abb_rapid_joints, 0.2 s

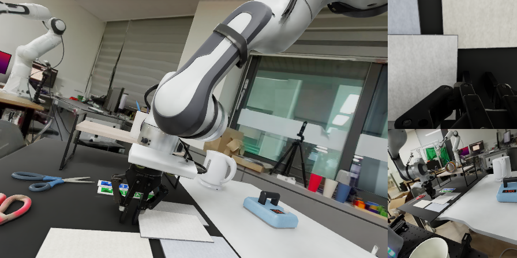R joints 17 32 10 -128 -9 161 39, 475 264 25, 1 5 -100, 11 99 5, 24. Camera 50 397 264, 88 -47 0, -44 -84 30
MoveAbsJ [16.6,32.3,10.4,-127.8,-8.6,161.4,39.4], vmax, fine, tool0;
g_MoveTo 24.5;

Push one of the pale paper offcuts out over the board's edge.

MoveAbsJ [16.7,33.0,10.2,-127.6,-8.7,161.9,39.5], vmax, fine, tool0;
g_MoveTo 24.9;
